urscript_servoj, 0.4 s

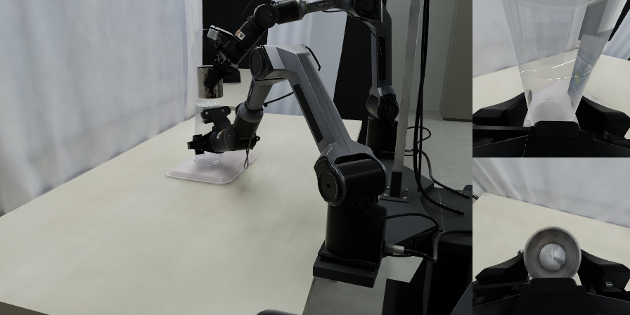R joints 25 99 -84 -1 38 2, 442 -108 252, 62 25 -75, 39 -92 1, 69. L joints -39 137 -77 1 -38 -2, 450 -104 72, 71 -63 -31, -67 -75 0, 75. Camera -68 944 425, 36 -87 -32, -93 -38 -1
servoj([0.4436, 1.7238, -1.4627, -0.0189, 0.6645, 0.0373]) # right
rq_move(78) # right
servoj([-0.6883, 2.3933, -1.3449, 0.0252, -0.6656, -0.0407]) # left
rq_move(64) # left

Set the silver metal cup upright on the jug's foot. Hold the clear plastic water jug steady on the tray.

servoj([0.4342, 1.7156, -1.4186, -0.0020, 0.5753, 0.0237]) # right
rq_move(141) # right
rq_move(114) # left
